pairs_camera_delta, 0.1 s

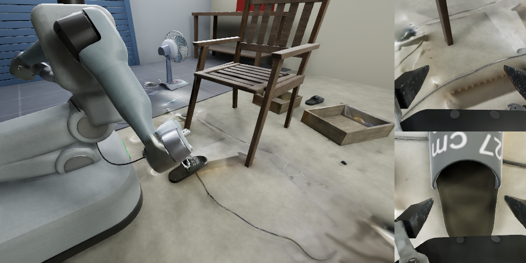R -81 213 1036, 14 77 62, 63 42 -66, 101. L -323 -138 1227, 77 39 51, 27 52 -81, 101. Camera 783, 0 -84 -54

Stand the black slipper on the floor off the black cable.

R: position x=+2 y=+8 z=+4 rotation rx=-0.2 ry=+0.0 rz=-0.3
